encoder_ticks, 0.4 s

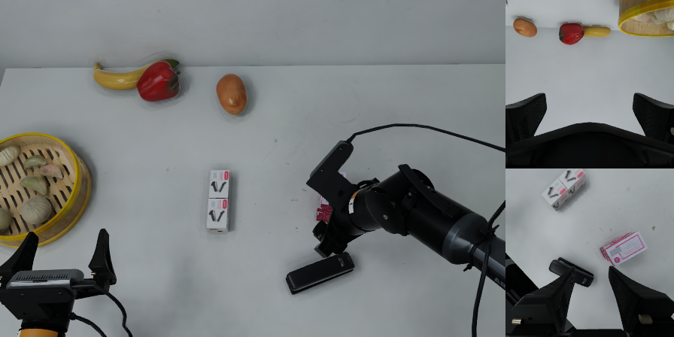R joints 37 86 -51 4 43 -17, 243 -98 116, 18 24 -96, 77 -63 -1, 54. L joints 2 -3 0 -3 17 -1, 183 300 196, 98 4 -20, -5 100 -3, 100. Camera 3 2 830, 43 4 -90, 3 -100 -3
2464,3032,1463,2095,2534,1859,54,2075,2015,2042,2012,2238,2033,100

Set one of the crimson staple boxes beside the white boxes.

2482,3039,1413,1985,2562,2171,54,2075,2015,2042,2012,2238,2033,100
